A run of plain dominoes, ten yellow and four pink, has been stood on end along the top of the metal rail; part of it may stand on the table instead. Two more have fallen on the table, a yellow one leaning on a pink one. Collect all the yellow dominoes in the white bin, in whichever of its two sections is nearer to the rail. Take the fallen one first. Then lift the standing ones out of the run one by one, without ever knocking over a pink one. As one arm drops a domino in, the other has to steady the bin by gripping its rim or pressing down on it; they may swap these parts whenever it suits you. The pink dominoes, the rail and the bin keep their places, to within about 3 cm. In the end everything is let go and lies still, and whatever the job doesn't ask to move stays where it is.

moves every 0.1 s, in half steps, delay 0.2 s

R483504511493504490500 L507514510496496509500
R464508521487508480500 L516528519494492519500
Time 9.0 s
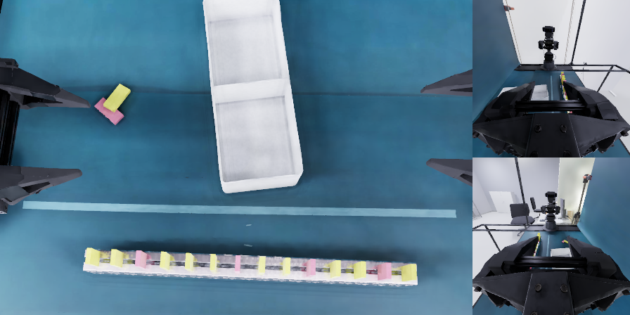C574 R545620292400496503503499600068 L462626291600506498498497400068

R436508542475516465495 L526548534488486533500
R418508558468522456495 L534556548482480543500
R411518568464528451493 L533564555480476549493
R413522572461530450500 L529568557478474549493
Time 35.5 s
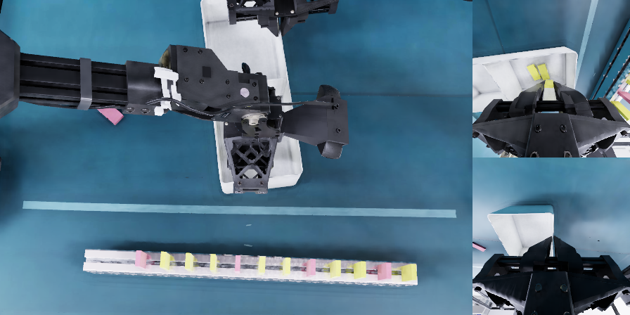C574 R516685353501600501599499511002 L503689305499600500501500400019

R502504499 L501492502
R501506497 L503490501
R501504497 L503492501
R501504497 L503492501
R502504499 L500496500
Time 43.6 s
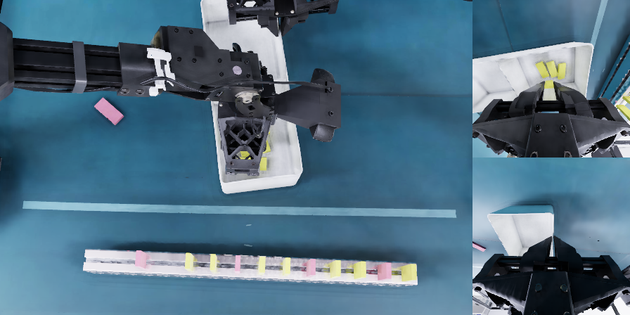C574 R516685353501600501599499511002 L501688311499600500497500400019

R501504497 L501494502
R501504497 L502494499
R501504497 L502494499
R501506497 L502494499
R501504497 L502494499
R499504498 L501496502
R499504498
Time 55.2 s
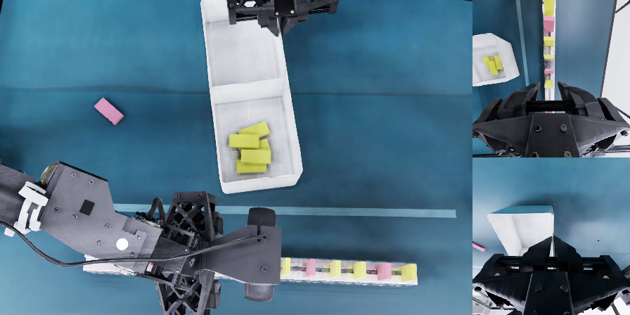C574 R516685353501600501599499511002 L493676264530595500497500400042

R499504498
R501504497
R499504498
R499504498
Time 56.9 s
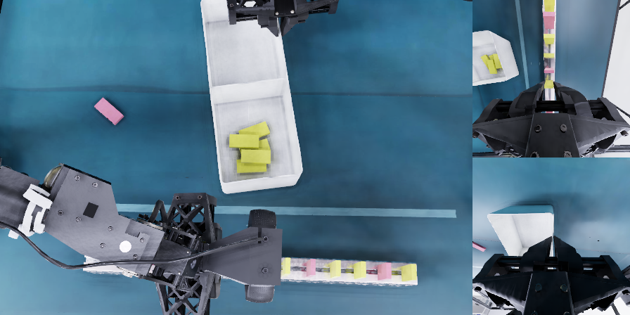C574 R516685353501600501599499511002 L492676264527596501498501400019

R501506497 L528426616497496513490
R499504498 L532458645498494517490
R499504498 L533484656499494521490
R499504498 L531496657498496523490
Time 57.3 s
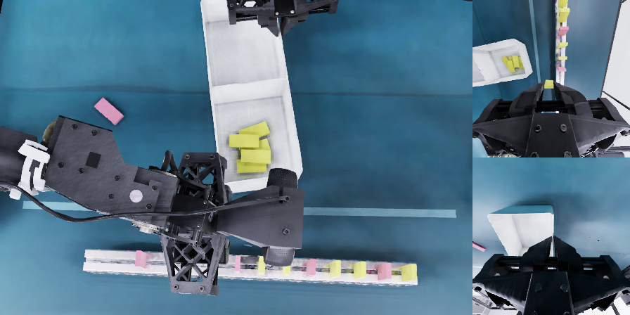C574 R516685353501600501599499511002 L497664283518598501496502400019

R499504498 L529512640498498523490
R501506497 L528522632498496521490
R501506497 L519554589498498514490
R501504497 L511580553500498509490
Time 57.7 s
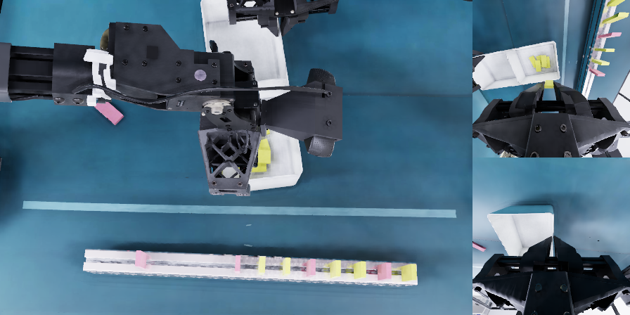C574 R516685353501600501599499511002 L501666305505600501497501400019

R502504499 L506588520
R499504498 L501590506
R499504498 L499568503499500503490
R499504498 L496548502
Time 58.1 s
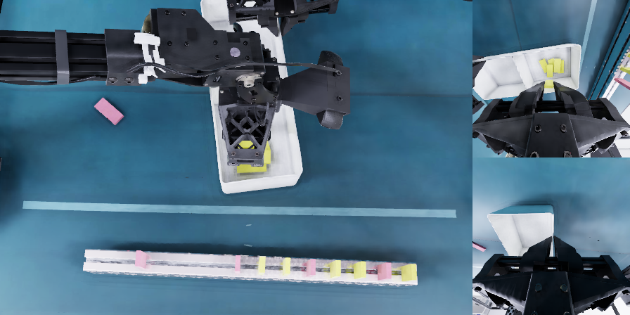C574 R516685353501600501599499511002 L503681312501600501498501400019

R499504498 L496524502
R499504498 L496510502
R499504498 L496502502
R499504498 L496500502
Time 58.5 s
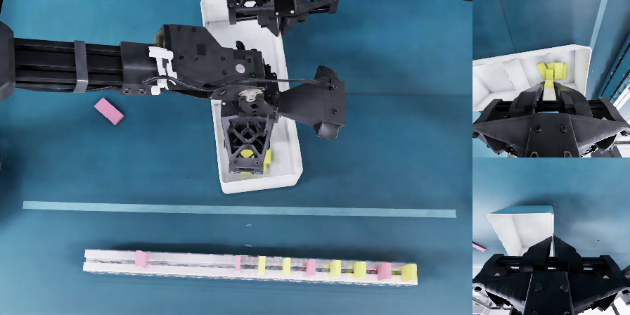C574 R516685353501600501599499511002 L503687312500600501498501400019

R501506497 L496500502
R499504498
R501504497
R502504499
R501504497
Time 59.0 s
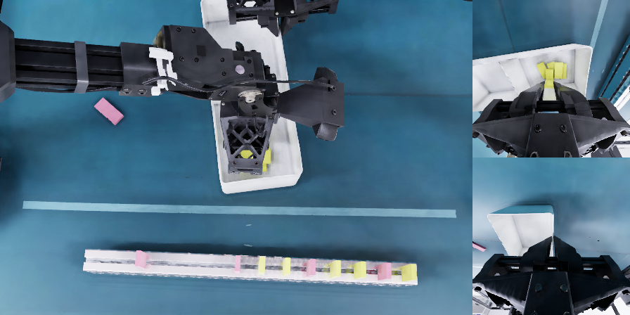C574 R516685353501600501599499511002 L502687312499600501498501400019

R499504498
R499504498
R501506497
R499504498 L501496502
R502504499 L501496502
R502504499
R499504498 L501496502500500500515
R499504498 L501494502500500500515
R499504498 L502480499500498500512
R501506497 L503464501499494498500
R499504498 L504436500501488497500
R501504497 L507412501502484495500
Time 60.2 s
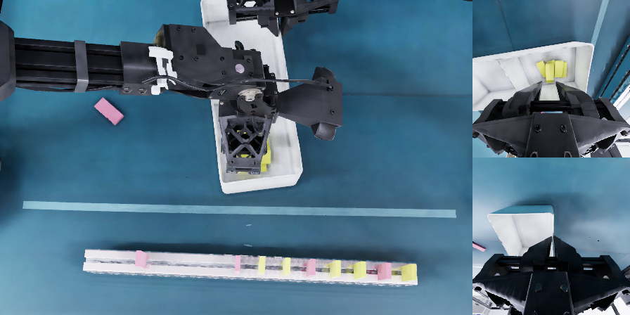C574 R516685353501600501599499511002 L501687311497600500498500400032

R499504498 L488402502502476495500
R501506497 L469402500502470495500
R499504498 L439426500502464495500
R501504497 L413458497502462499500
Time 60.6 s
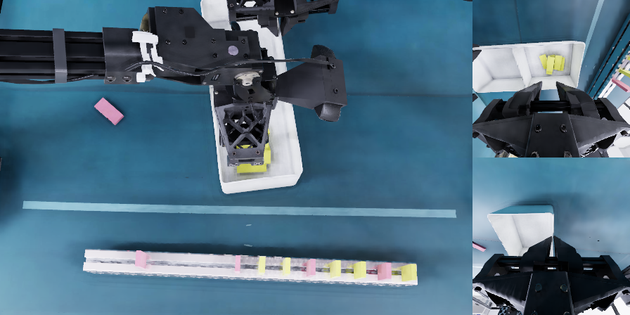C574 R516685353501600501599499511002 L499672311499600500512501401032

R499504498500502500523 L404482502500458500505
R499502498500502500523 L404494507500456500505
R499470498501496502515 L418498520502454499505
R499438498502490504500 L430502529502454499500
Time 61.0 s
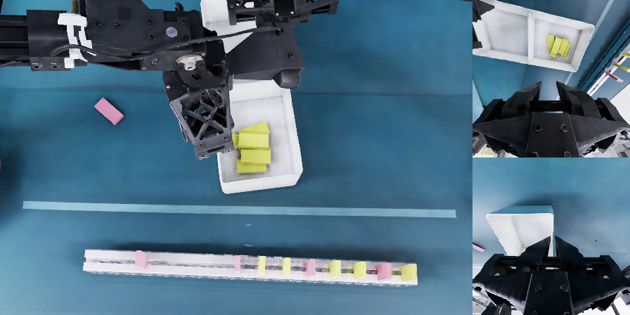C574 R516685353502600501599498511023 L481667312499600500541501409037

R516396492505474506500 L453504535500454500500
R528356488509464513500 L469504541500454500500
R572380465510456515509 L485506537500454500500
R610424443509452513509 L495504534500454500500
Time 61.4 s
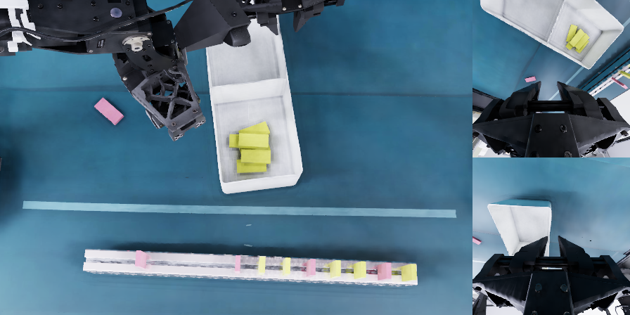C574 R521671350500600502596499528025 L473666318500600500565501424039

R625456424511450512512 L502506535499454503500
R625466411511448512508 L510506537501454502500
R606474391510444515509 L518508543501454502500
R591480375509442513505 L524508546500454500500
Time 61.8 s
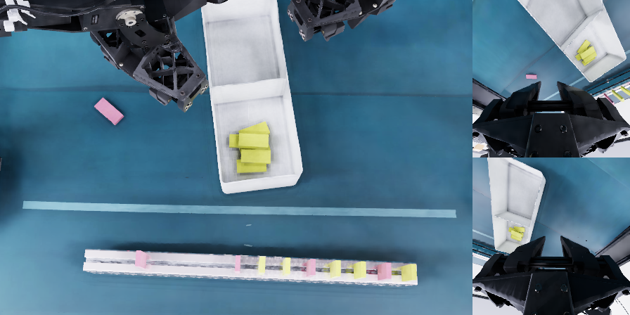C574 R540663339494600506584502553038 L473666323500600500583500444039

R564488354509440513500 L528508551500454500500
R549492346508442512500 L534508552499454503500
R528498340507444510500 L539508554499456503500
R514500340507444510500 L542510555501456502500
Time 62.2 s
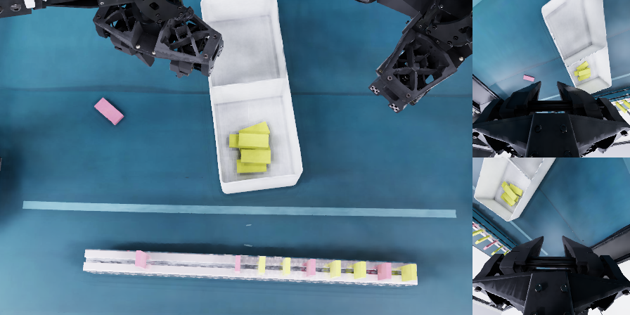C574 R554660316483598508561504580043 L477667331500600500595500470039

R502502337509446509500 L544508554500458500500
R495504338508448507500 L542506550501462502500
R494506348507452505500 L536506544501468502500
R495506359507456505500 L530508536501474502500
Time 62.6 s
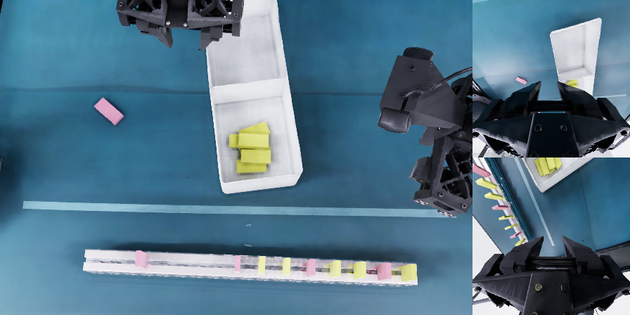C574 R555659284475597505528502596043 L484667341500600500600500498039

R491504387505464506500 L524506528500480500500
R486498408504472507500 L519504524500484500500
R486496442503484505500 L514504518501490502500
R487494462500490504500 L512506510501494502500
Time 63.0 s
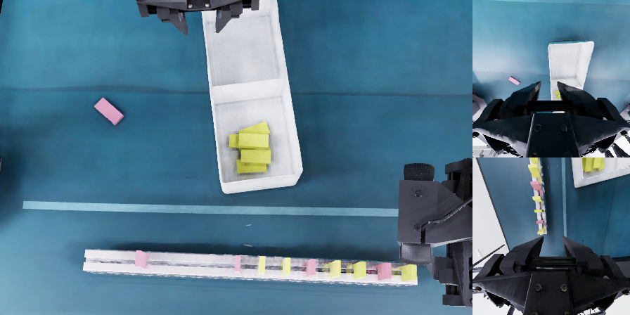C574 R556660267472596504508499600043 L488667345500600500600500509039

R489494479499494503500 L508506507
R489494488 L505506506
R488494490 L503504505
R488494490 L502504504
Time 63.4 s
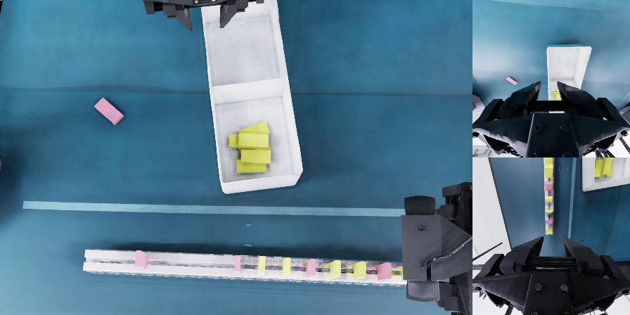C574 R555660264471596503504498600043 L489668346500600500599500511039

R490496489 L502504504
R493496490 L502504504
R495498496
hold
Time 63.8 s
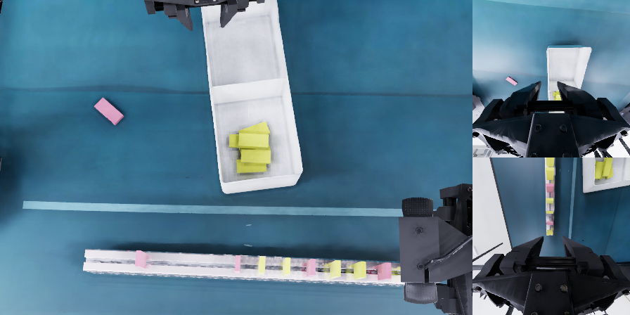C574 R554660263470596503504498600043 L489668347500600500599500512039

hold
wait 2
R502526495 L499526503500500500491
R503554492 L496552506500500500491
R510578493 L492574506498500501489
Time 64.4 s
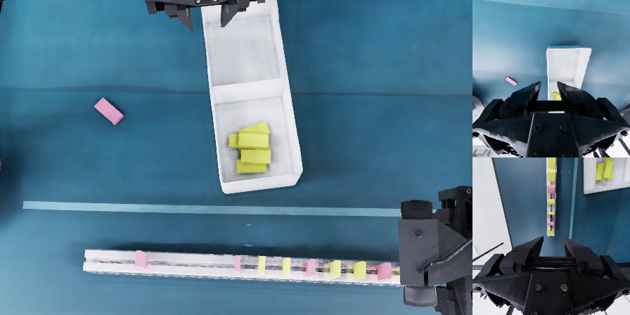C574 R553660262469595502504499600043 L489669347500600501599500512035

R512590498 L488586504498500501493
R513576503 L491574500
R512562505 L492558497
R513538507 L494534496498502501487
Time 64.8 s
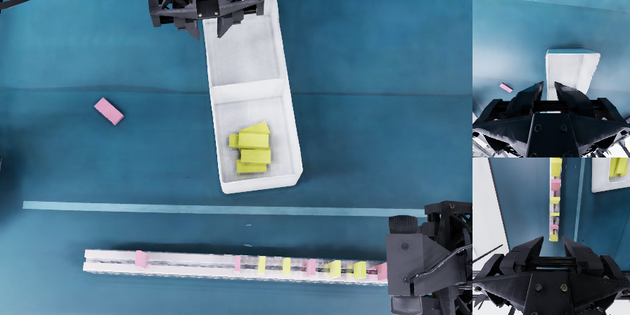C574 R553672260469595502503500600043 L489681348501600501599499513025

R513522507 L494518496499502503487
R514514509 L494510496497502504493
R514512509 L494508496
R515514508 L496506497
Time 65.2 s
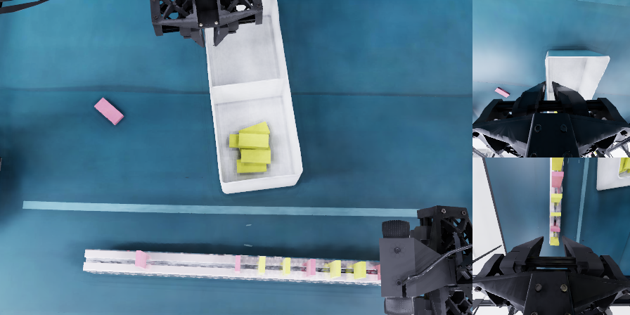C574 R553675260469595501503500600043 L489685348500600501599500513013

R510508506 L497502499
R505504502 L497502499500500500487
L497502499500500500487
hold
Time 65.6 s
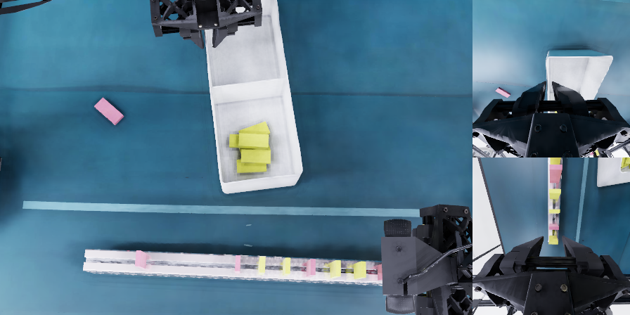C574 R554677261470595502504499600043 L488685348499600500599501512003

hold
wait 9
R500500500500502500460
R500500500500502500460 L498502496
R500500500500500500471
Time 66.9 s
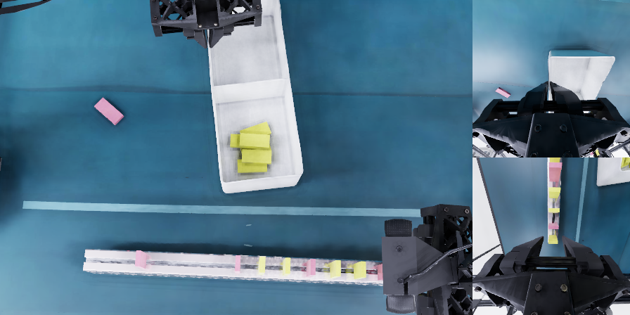C574 R555677261470595503504498600029 L488685348499600500599501512002

R500500500500500500482 L498502496
R500500500500500500482
R500500500500500500482 L498502496
R500472500
R500446500
R480406510
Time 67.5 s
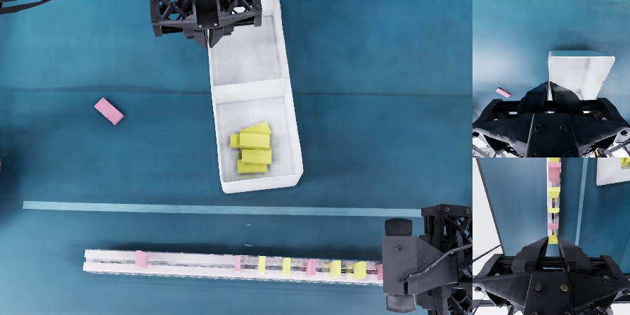C574 R556675261471596504505498600018 L488685348499600500599501512002

R465380520497498499490 L498502496
R435410561496502493490
R409450594496506488490
R392480614497508486490
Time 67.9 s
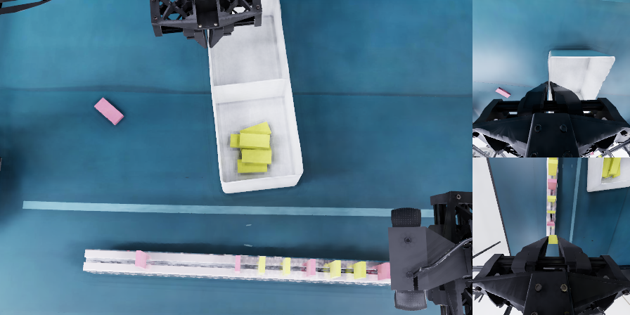C574 R550661267475597502501498600018 L488685348499600500599501512002

R390490615497506486490
R390492613497504486490
R390492615497504486490
R391494617497504486490
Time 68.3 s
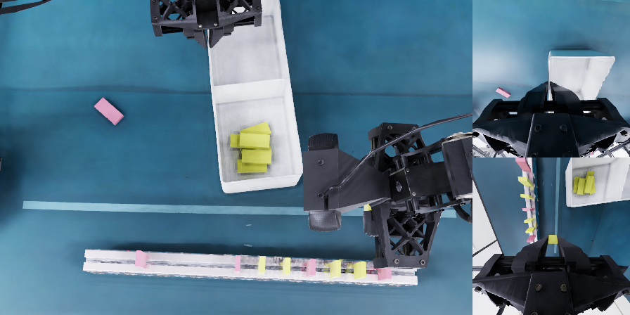C574 R532660287486599502502498600018 L488685348499600500599501512002

R391494617497504486490
R411518598498504488490
R428542578497502490490
R456570545
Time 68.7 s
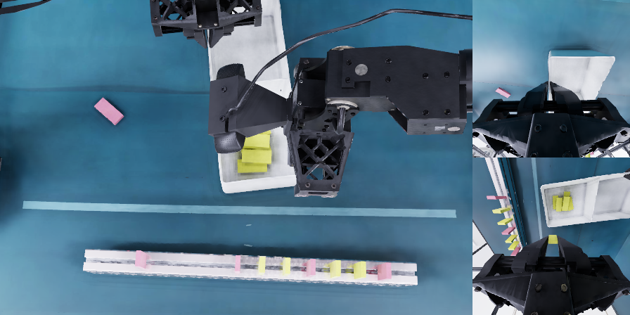C574 R516664304498600501503499600018 L488685348499600500599501512002

R473584525500502500490
R486584512
R496584509500502500490
R499562507
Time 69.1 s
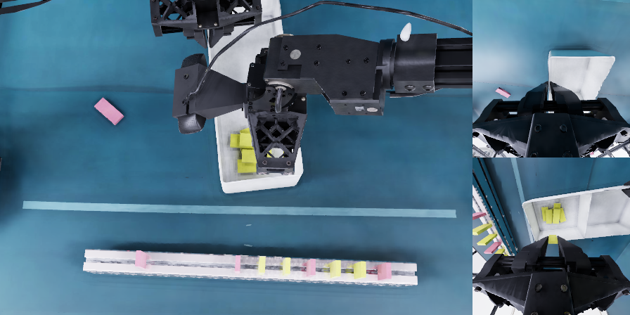C574 R512679308500600501503499600018 L488685348499600500599501512002

R498540505 L498502496
R498516505
R498504505
R500498504
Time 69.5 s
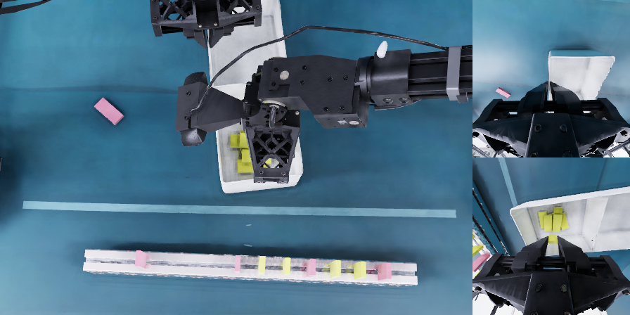C574 R512687308500600501503499600018 L488685348499600500599501512002

R500494504
R498494505
R498494505
R498494505 L498502496
R498494505
R501496506 L498502496
R499496503
R498494501
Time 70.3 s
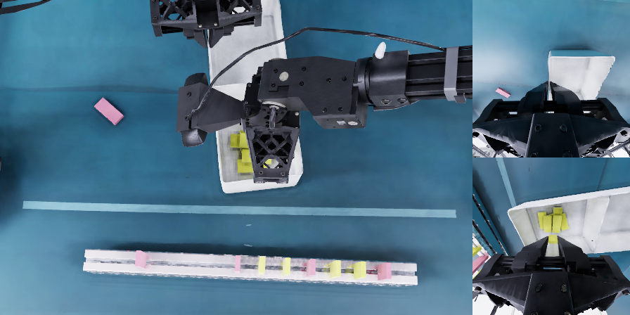C574 R512687309500600501503499600018 L488685348499600500599501512002

R500496500 L498502496
R500496500
R500496500
R498496501 L498502496
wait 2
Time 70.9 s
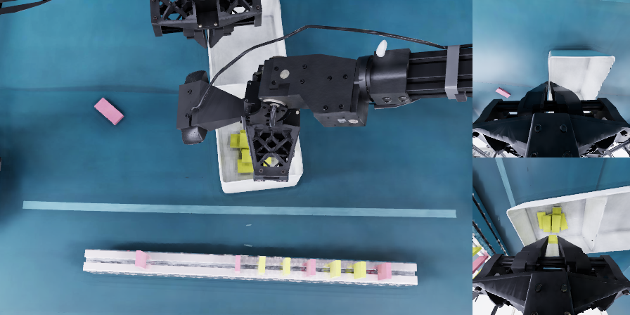C574 R512687309500600501504499600018 L488685348499600500599501512002

L498502496
R500496500500500500515
R500496500499500498515
R500472500500498500512
R497446499499498503500 L498502496
R500406487500500509500
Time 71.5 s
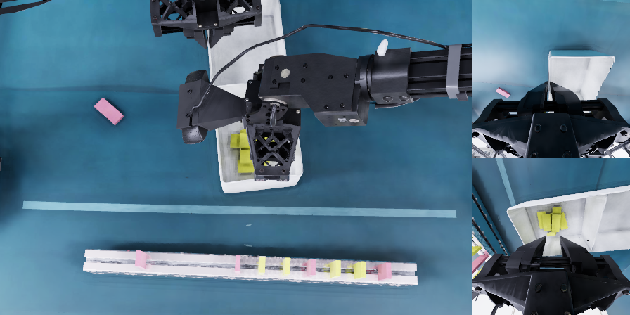C574 R513685309501600500503500600032 L488685348499600500599501512002

R506382472499500512500
R526398433500498518500
R543426397500498522500
R562460367501496520506
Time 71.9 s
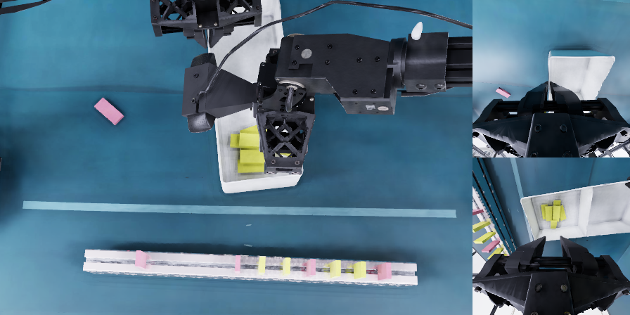C574 R515669306495600501504500600032 L488685348499600500599501512002

R568480361501494520506
R572488364500494518506
R572490369500494518500
R567498380502494517500
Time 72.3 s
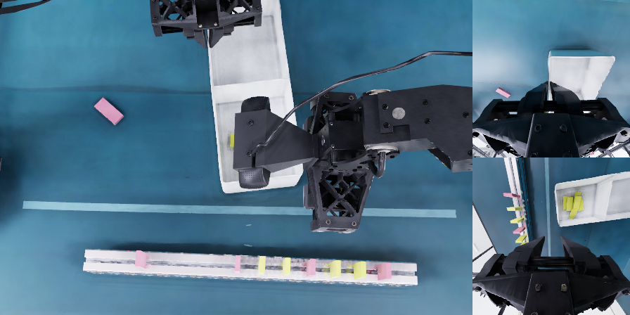C574 R527661283481598501503500600039 L488685348499600500599501512002

R562506389501494515500
R543536422503496510500
R528562450502496504500
R513578477
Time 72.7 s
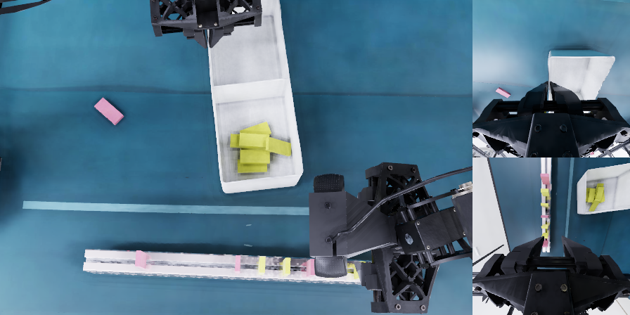C574 R538662264470595500501500600040 L488685348499600500599501512002

R506588490
R504578494
R503564492
R504542494
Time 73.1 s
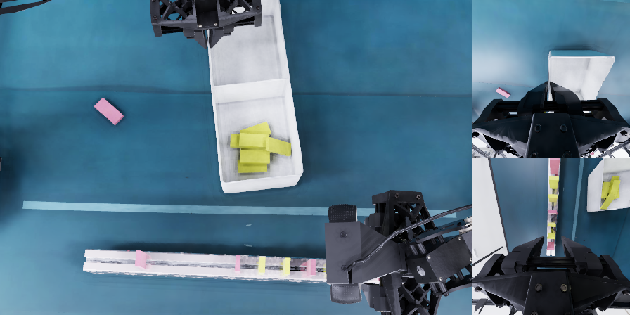C574 R538672263468595500501500600040 L488685348499600500599501512002

R504528494 L498502496
R504520495
R506520495
R506520495
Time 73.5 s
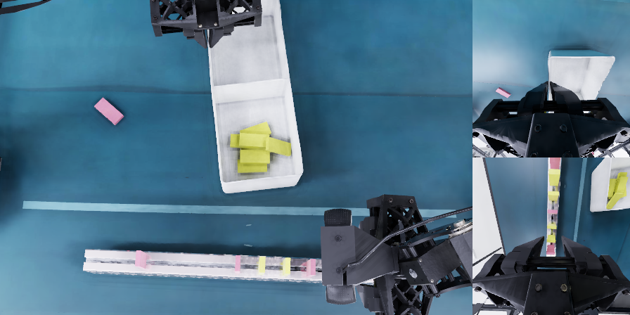C574 R538675262469595500501500600040 L488685348499600500599501512002

R504512494 L498502496
R503508496
R502504499
L498502496
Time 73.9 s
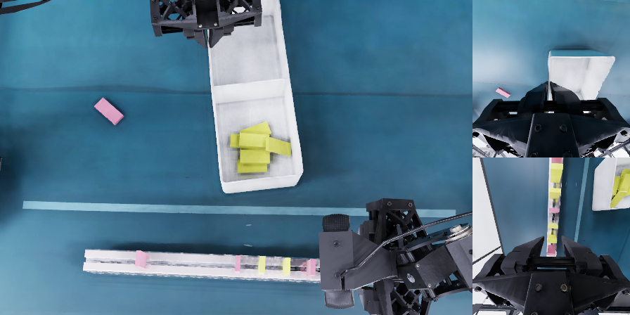C574 R539677262470595501500499600040 L488685348499600500599501512002

hold
L498502496
hold
R498498501501500502460
R500500500500500500460 L498502496
R500500500500500500474
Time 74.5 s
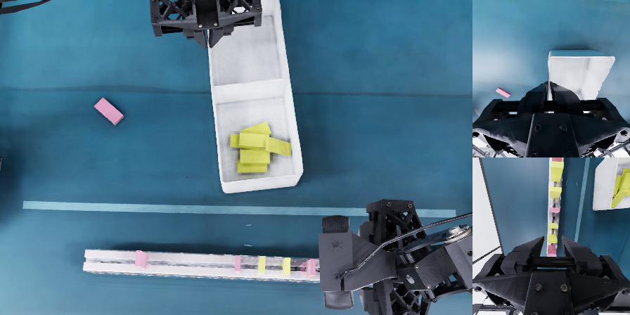C574 R539677262470595501500499600026 L488685348499600500599501512002

R500500500500500500482
R500500500500500500482 L498502496
R500500500500500500482
R500472500
R500442500
R483402520499500498490 L498502496
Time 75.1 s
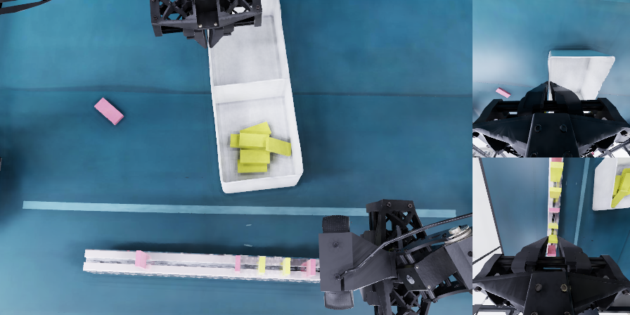C574 R539677262471596501501499600019 L488685348499600500599501512002

R466374538499500498490
R439406587498502492490
R421448622498506488490
R411478642496508484490
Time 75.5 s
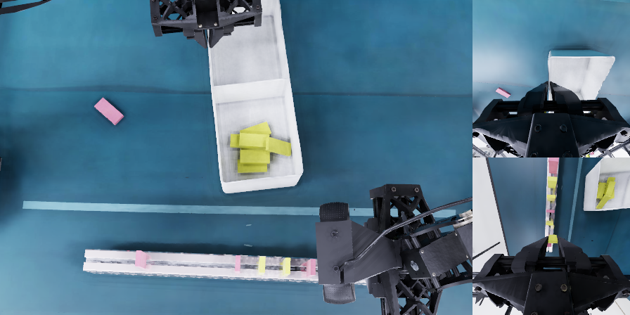C574 R534661270477597502497498600019 L488685348499600500599501512002

R411488645498506483490
R411490642498504483490
R411488642498504483490
R421506626497504486490
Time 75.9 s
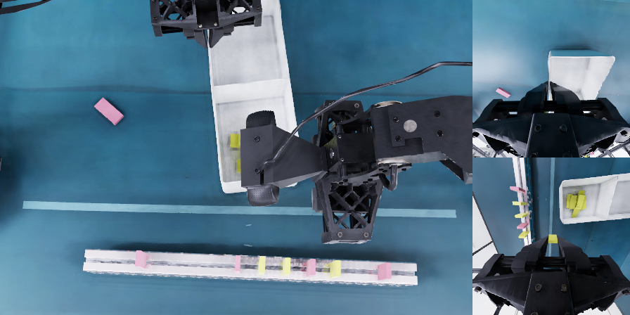C574 R522661292489599501499498600019 L488685348499600500599501512002

R432526614498504488490
R456558572499502494490
R474578541499502498490
R482584518
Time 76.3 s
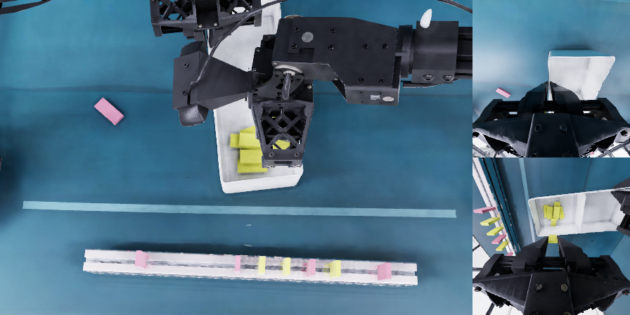C574 R511668311500600500500500600019 L488685348499600500599501512002

R494588510500500500490
R498564505
R500542504
R500516504
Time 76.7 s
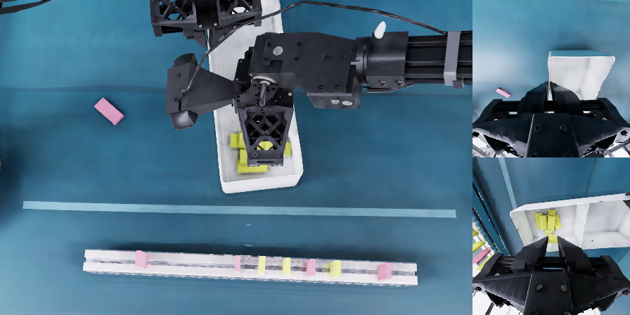C574 R509684312500600500500500600019 L488685348499600500599501512002

R500502504
R500494504
R499492503
R499492503
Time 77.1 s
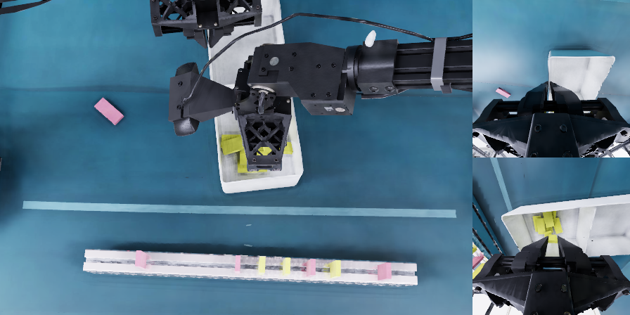C574 R509687312500600500500500600019 L488685348499600500599501512002

R499492503
R500492504
R499492503
R500494504
R499494503
R501494502
R498496501
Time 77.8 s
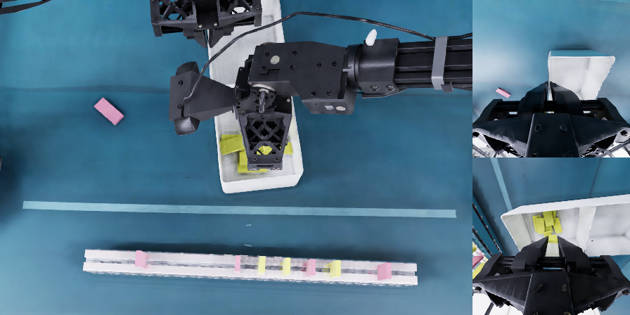C574 R509687313500600500500500600019 L488685348499600500599501512002

hold
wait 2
R498498501500500500515
R498496501500500500515 L498502496
R498472501501502502512 L498502496
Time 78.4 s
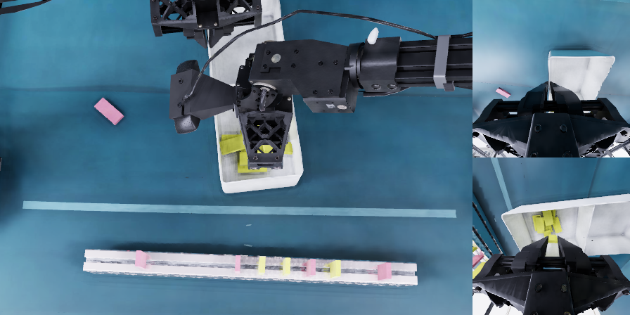C574 R510686313500600500500500600020 L488685348499600500599501512002

R497446499
R503406485501502506500
R506382468501502511500
R522400425502502517500
